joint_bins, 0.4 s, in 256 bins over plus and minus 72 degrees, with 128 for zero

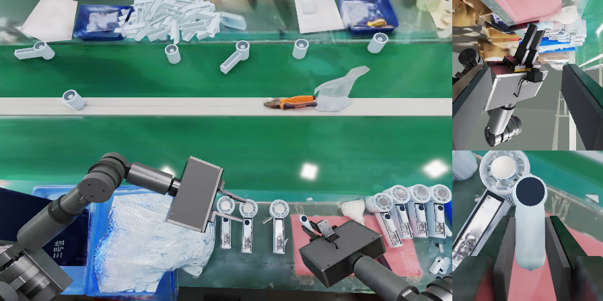R joints 117 -66 -97 -119 45 104 1, 407 -266 121, 46 33 -82, 50 -87 -7, 16. L joints -125 -91 141 -90 -74 64 -133, 432 -80 206, -19 -89 -41, 98 -21 0, 39. Camera 343 -87 794, 38 7 -92, 6 -100 -6

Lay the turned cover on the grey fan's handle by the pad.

138 112 116 128 91 151 158 30 128 128 128 128 128 128 128 122
